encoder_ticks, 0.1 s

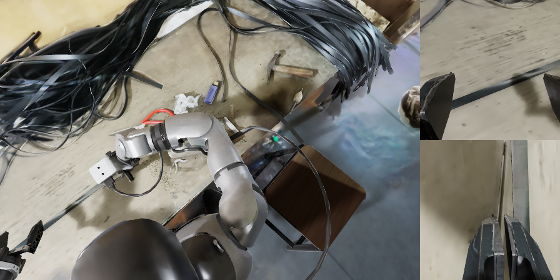R joints -81 -28 72 11 44 47 36, 287 39 12, 0 47 -88, 100 -1 0, 5. L joints -19 51 32 -24 6 81 -74, 290 276 116, 71 -33 -62, -36 -93 9, 80. Camera 49 -93 711, 22 -18 -96, -63 -77 0
1131,1726,2872,2174,2546,2579,2457,5,1830,2630,2410,1778,2111,2965,1203,80

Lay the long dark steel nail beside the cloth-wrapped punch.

1130,1727,2872,2176,2545,2579,2458,0,1830,2630,2410,1778,2111,2965,1203,80
